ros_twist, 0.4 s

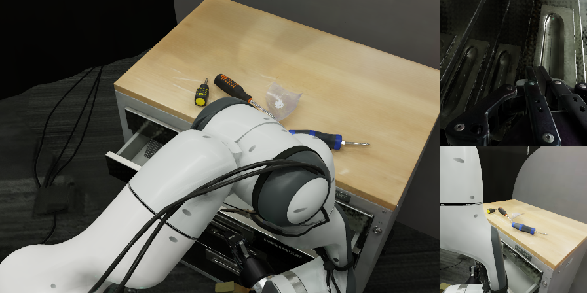R 456 25 -194, 53 83 -20, 2 22 97, 9. Camera -143 -313 889, 57 35 -74, 52 -85 0

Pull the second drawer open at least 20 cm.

twist: {linear: {x: -0.005, y: -0.002, z: 0.002}, angular: {x: -0.01, y: 0.00, z: 0.01}}
gripper: {position: 0.022}
